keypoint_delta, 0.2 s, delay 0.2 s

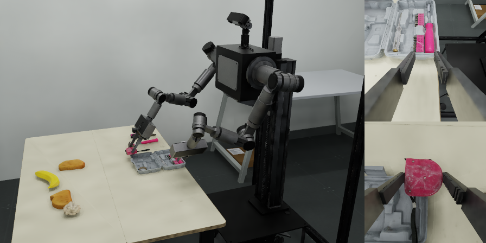R -265 811 1813, -51 84 -19, -35 0 94, 56. L -2 809 1679, -23 71 67, 94 -1 33, 28. Camera 872, 0 34 94, 100 0 0

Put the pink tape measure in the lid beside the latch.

R541494478488498515504499492 L500500500500500500500500500
